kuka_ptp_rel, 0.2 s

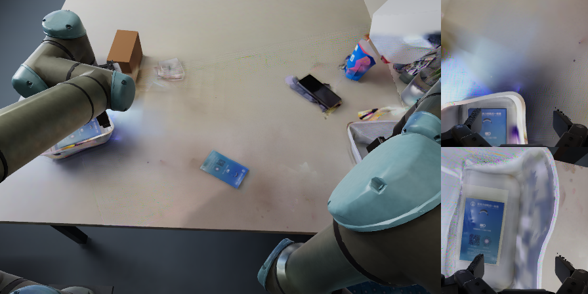R joints 49 -88 118 -121 -91 -53, 427 -507 133, 0 0 -100, -21 98 0, 87. L joints 76 -81 110 -119 -90 -130, 526 313 127, -1 0 -100, -89 -46 0, 87. Camera 5 -3 858, 51 -4 -86, 2 -100 6

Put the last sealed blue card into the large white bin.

R: PTP_REL {A1 6.05, A2 -2.69, A3 2.67, A4 -0.31, A5 0.15, A6 0.23}
R: GRIP(87.6)
L: GRIP(87.6)
